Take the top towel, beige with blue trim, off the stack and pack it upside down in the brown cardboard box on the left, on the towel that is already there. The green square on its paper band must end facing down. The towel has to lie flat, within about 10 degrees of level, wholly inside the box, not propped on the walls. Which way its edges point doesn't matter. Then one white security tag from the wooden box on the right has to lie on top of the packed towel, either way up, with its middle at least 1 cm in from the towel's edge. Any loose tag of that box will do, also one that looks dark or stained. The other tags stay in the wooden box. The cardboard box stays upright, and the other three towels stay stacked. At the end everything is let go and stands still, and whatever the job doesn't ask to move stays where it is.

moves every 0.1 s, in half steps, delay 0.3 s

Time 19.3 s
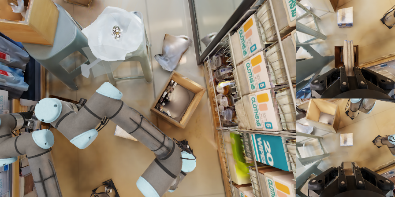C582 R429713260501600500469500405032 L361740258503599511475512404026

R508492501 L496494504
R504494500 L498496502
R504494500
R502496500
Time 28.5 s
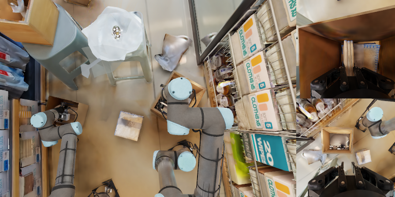C582 R523724282490599506448500414032 L362814273506597525476526407025

R506504503 L497502492496500500490
R506504503 L495502492
R506504503 L495502492496500502490
R506502501 L495502492
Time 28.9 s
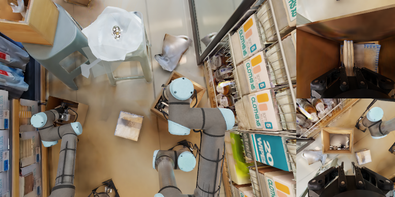C582 R524724282490599506448500415032 L362815272506597524476525406025

R504502502 L495500494
L498500496
hold
hold
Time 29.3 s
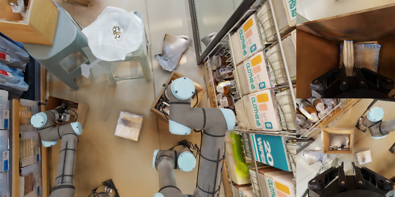C582 R525724282489599506448500415032 L362815272506597523476524406025

hold
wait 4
L500498500500500500540
L500498500500500500540
L500498502500500500540
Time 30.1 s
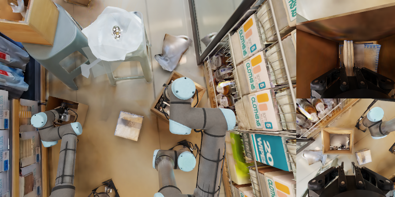C582 R526724282489599506448500415032 L361815271505597522475523406025

L500498502500500500540
L500496502500500500540
L500496502500500500540
L500496500500500500525
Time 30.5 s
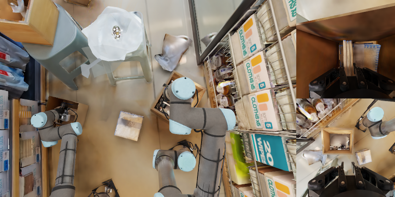C582 R526724282489599506448500415032 L361815271505597522475523406040

L500498500500500500523
L500468502496500500518
L500438504492500501505
L500398498486500503500
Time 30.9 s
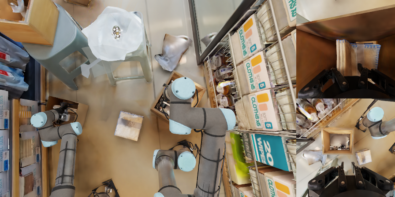C582 R526724282489599506448500415032 L361815271505597522475523406076

L497366494480500504500
L496340484475500507500
L494324479469500507500
L496362478475500507500
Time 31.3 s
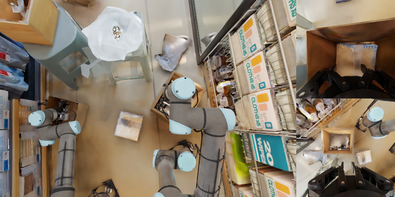C582 R526724282489599506448500415032 L361808272505598519475520405088

L498360462479504508500
L502360447481508508500
L511362416489518511500
L517364392495526513500
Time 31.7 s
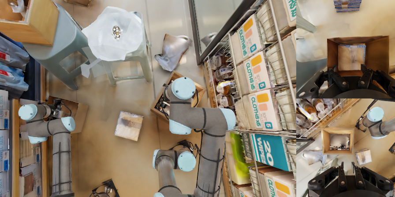C582 R526724282489599506448500415032 L361788269502600507475507404088

L524372369501532514500
L519408393503528510500
L522416385505530512500
L523418379507532511500
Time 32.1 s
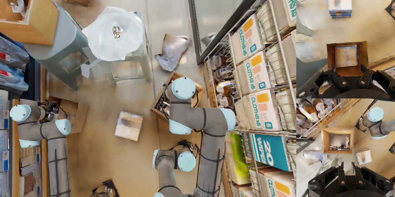C582 R526724282489599506448500415032 L362773261498600503469502405088

L528410364509536513500
L530402352509538513500
L524424383507530511500
L523424381507532511500
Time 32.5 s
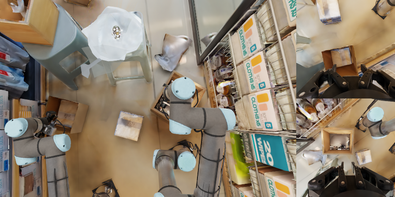C582 R526724282489599506448500415032 L364761247494600506457502410088

L525420377507532511500
L528412364509536511500
L529404354509538513500
L530398346511540513500
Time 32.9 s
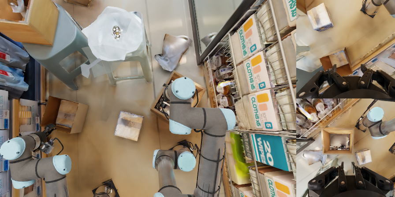C582 R526724282489599506448500415032 L368749230490599511443503418088

L523424381509532511500
L515450418505522508500
L509474453502512504500
L506490477500506502500
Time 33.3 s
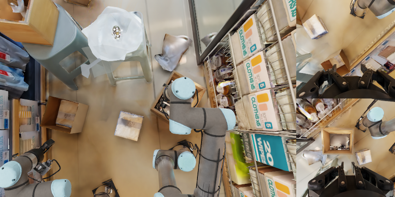C582 R526724282489599506448500415032 L372736212487598518430503428088

L503498490
L502500496
hold
hold
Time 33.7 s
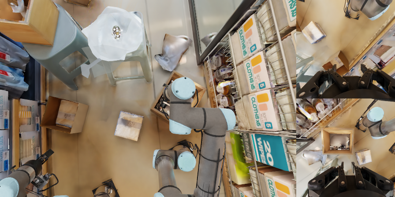C582 R526724282489599506448500415032 L373733207486597519427503432088

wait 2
R503510506
R506534521
R513572543
R521620564
R529666581
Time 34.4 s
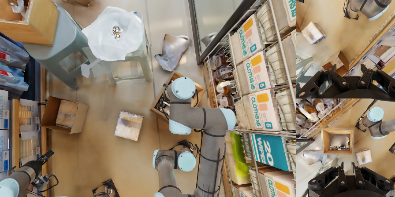C582 R526724282489599506448500415032 L373733206486597519426503432088

R536710589
R541746584
R533698561
R535714545
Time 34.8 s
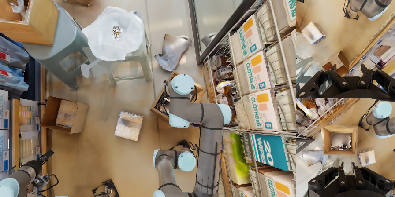C582 R528737289489599506448500415032 L373733207486597519426503432088

R535726526
R535746510
R535754492
R531744474
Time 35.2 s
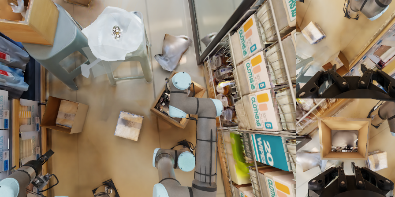C582 R532766299489599506448500415032 L373733207486597519427503432088

R526716461
R519678456
R514630460
R509584471
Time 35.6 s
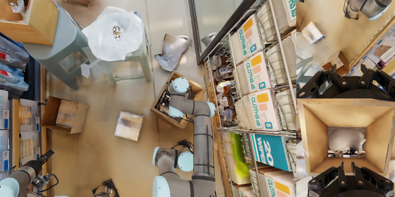C582 R536795298489599506448500415032 L373733207486597519427503432088

R504548481
R503526490
R501514494
R502508498
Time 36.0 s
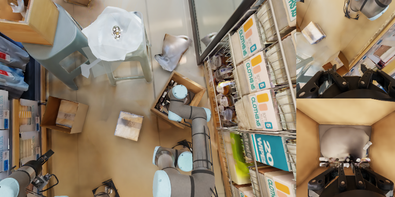C582 R538809294489599506448500415032 L373733207486597519427503432088

R502504498
hold
hold
hold
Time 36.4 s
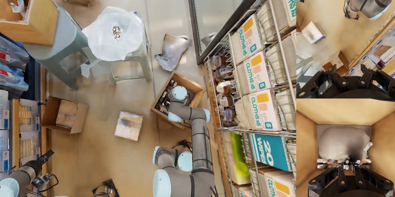C582 R538811293489599506448500415032 L373733207486597519427503432088

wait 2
R498504500
R498508500
R498512500
R498514500
R498514500
R498514500
R498512500
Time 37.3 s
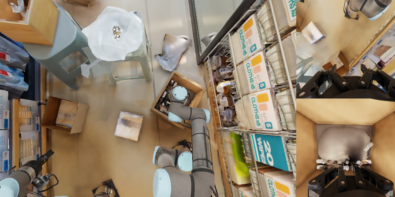C582 R538813293489599506448500415032 L373733207486597519426503432088

R498512500
R498510500
R498510498
R500508498
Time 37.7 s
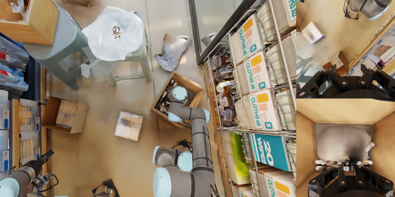C582 R538814293489599506448500415032 L373733207486597519426503432088

R500508498
R500508500
R500508500
R498510500
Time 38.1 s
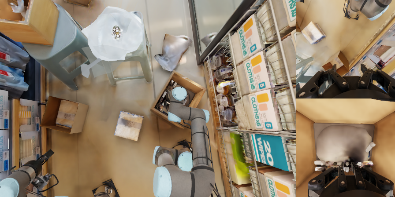C582 R538815293489599506448500415032 L373733207486597519426503432088

R498510500
R498510500
R498508500
R498504500500500500468
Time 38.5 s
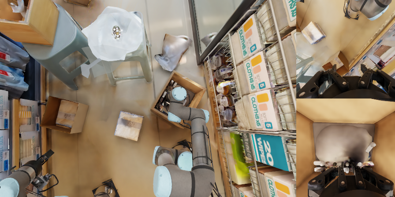C582 R538816293489599506448500415032 L373733207486597519426503432088

R498502500500500500468
R500502500500500500468
hold
R500500500500500500478
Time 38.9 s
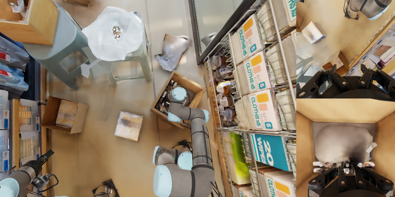C582 R538817293489599506448500415032 L373733207486597519426503432088

R500500500500500500486
R500500500500500500486
R500500500500500500486
R504456496
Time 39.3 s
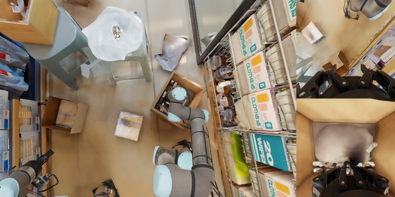C582 R538817293489599506448500415014 L373733207486597519426503432088

R509412493
R513368493
R519338492
R519324490
R515360490
R515358490
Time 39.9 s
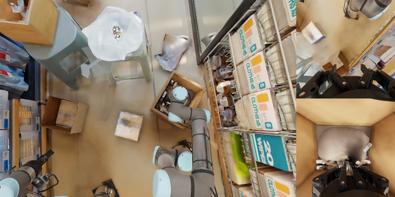C582 R539809292489599506448499415014 L373733207486597519426503432088

R493362477502498498490
R474356463504496498490
R442362444504492498490
R416372429506488497490
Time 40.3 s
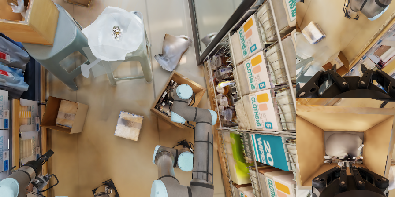C582 R541791291489599506448499415014 L373733207486597519426503432088

R397384417506486497490
R386392410506484497490
R381396406506482497490
R408420427504486498490
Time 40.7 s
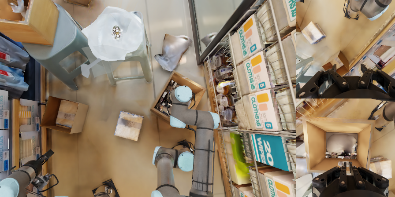C582 R535775285490599507450501413014 L373733207486597519426503432088

R408420427504486498490
R406420426504486498490
R395412419506486497490
R386406412506484497490
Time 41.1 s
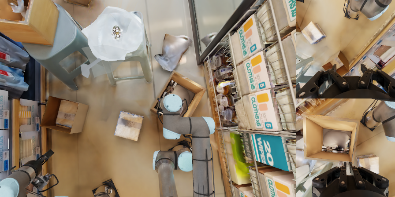C582 R521763275490599508456503410014 L373733207486597519426503432088

R382402408506484497490
R379400406506484497490
R408422427506488497490
R408422427506488497490
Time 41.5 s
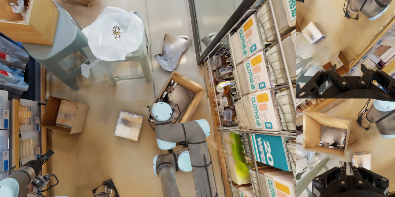C582 R509754266491599509462505408014 L373733207486597519426503432088

R436444449504490500490
R456460464502494500490
R474476481
R487486489
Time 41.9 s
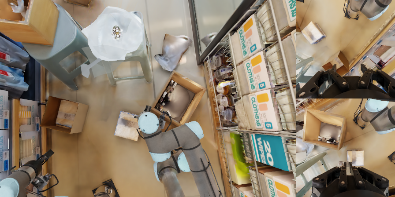C582 R495742255491599511468507406014 L373733207486597519426503432088

R496492496
R498496498
hold
hold
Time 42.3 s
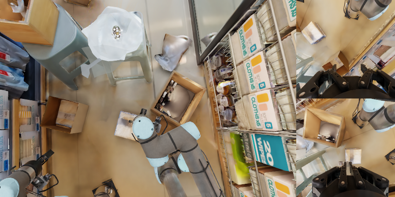C582 R492740253491599511469508405014 L373733207486597519426503432088

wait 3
R494498505
R478492518500498500490
R450486538
R412480560502494498490
R370480580502492498490
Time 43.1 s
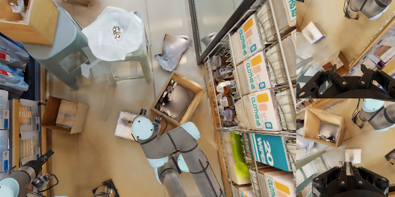C582 R491739253491599511469508405014 L373733207486597519426503432088

R325484595502492498490
R280496604502490498490
R237516603504490498490
R285520575502492498490
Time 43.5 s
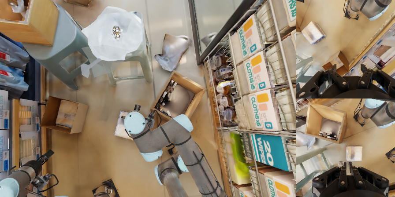C582 R480737261492599511472508404014 L373733207486597519426503432088

R257542564504490500490
R233566545504490500490
R284558531502492500490
R252582515502492500490
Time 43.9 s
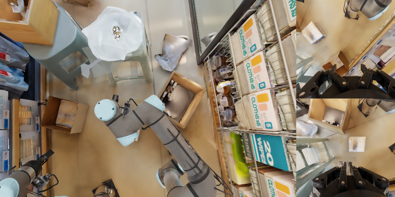C582 R456738271492599512475509404014 L373733207486597519426503432088

R234606494502490500490
R286590489502492500490
R268612471504492500490
R265626451504492500490
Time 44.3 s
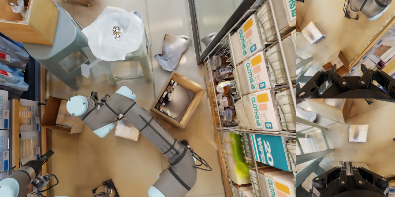C582 R427745276492599512479510403014 L373733207486597519426503432088

R316602455502494500490
R315612443502494500490
R330612436502494500490
R346608436502494500490
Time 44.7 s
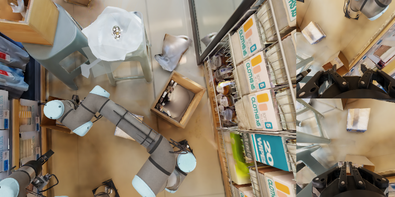C582 R399758273492599513482512402014 L373733207486597519426503432088

R377590443
R417564459
R451538475
R474520487
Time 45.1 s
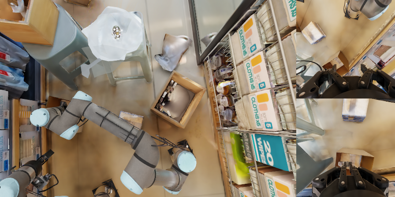C582 R376772266491599514485513402014 L373733207486597519426503432088

R487510493
R494506497
R496504498
hold
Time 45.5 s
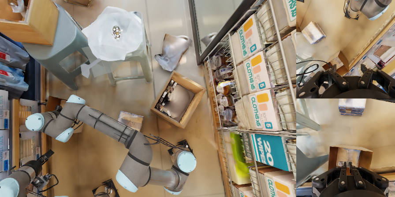C582 R370776263491599514485513402014 L373733207486597519426503432088

hold
hold
hold
hold
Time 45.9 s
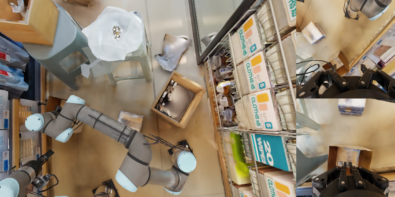C582 R370777262491599514485513402014 L373733207486597519426503432088

R494522505
R483580514
R472656523
R469724527
R473752527
R482702522
R492664515
R497604508
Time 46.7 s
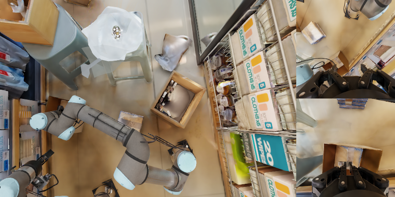C582 R366792265491599514486513402014 L373733207486597519426503432088

R501562506
R502534504
R502518504
R502510502
